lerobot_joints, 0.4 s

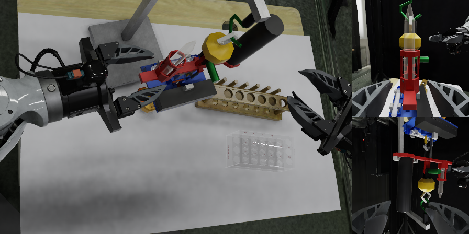R joints -97 21 38 -115 -99 55 -26, 338 -266 365, 66 74 -14, -75 66 0, 53. L joints 76 -44 -47 -102 -42 -7 -37, 375 -25 304, 26 -97 -4, -97 -26 2, 49. Camera 149 203 924, 22 -38 -90, -10 -93 37
{"right_j1.pos": -96.8, "right_j2.pos": 20.8, "right_j3.pos": 38.5, "right_j4.pos": -115.4, "right_j5.pos": -98.7, "right_j6.pos": 54.8, "right_j7.pos": -26.1, "right_grip.pos": 67, "left_j1.pos": 75.9, "left_j2.pos": -43.8, "left_j3.pos": -47.2, "left_j4.pos": -101.6, "left_j5.pos": -41.8, "left_j6.pos": -7.1, "left_j7.pos": -37.2, "left_grip.pos": 63}

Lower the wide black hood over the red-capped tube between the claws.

{"right_j1.pos": -96.8, "right_j2.pos": 20.8, "right_j3.pos": 38.5, "right_j4.pos": -115.4, "right_j5.pos": -98.7, "right_j6.pos": 54.8, "right_j7.pos": -26.1, "right_grip.pos": 69, "left_j1.pos": 79.1, "left_j2.pos": -37.6, "left_j3.pos": -50.2, "left_j4.pos": -103.6, "left_j5.pos": -45.3, "left_j6.pos": -9.9, "left_j7.pos": -39.6, "left_grip.pos": 64}
